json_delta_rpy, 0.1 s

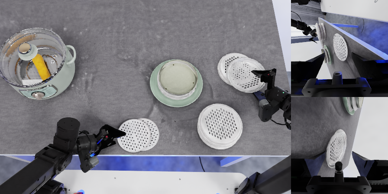R 394 -389 46, 75 43 -50, 44 23 87, 86. L 184 111 47, 25 -83 -51, -15 48 -86, 87. Camera -1 -3 884, 37 2 -93, 0 -100 -2

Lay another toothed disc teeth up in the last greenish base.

{"right": {"grip": 1.00}, "left": {"position": {"x": 0.0, "y": 0.0, "z": -0.7}}}
